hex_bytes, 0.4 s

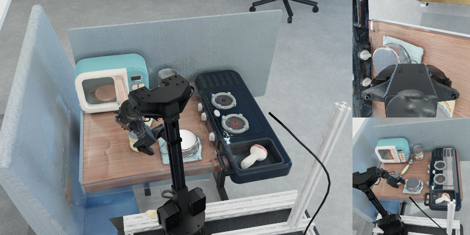R -51 705 660, 49 85 16, -80 52 -30, 49. Camera 763, 0 67 74, 100 0 0

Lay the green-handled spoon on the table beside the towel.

6D37696F45AC8B5A58001
